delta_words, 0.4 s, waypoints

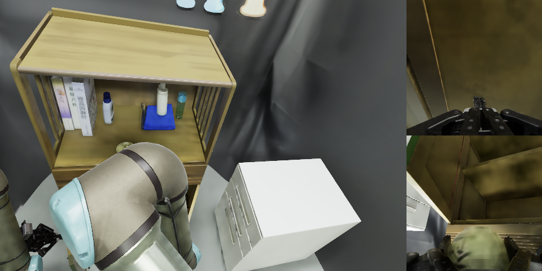R 16 792 394, 25 44 86, -97 9 24, 74. L -371 1034 373, 69 59 42, 53 -1 -85, 0. Camera 711, 14 68 72, 98 -20 0

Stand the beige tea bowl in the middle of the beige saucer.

R left 93 down 82 away 40 tipnear 3 ccw 9 tipleft 2 close 40 L right 0 close 1
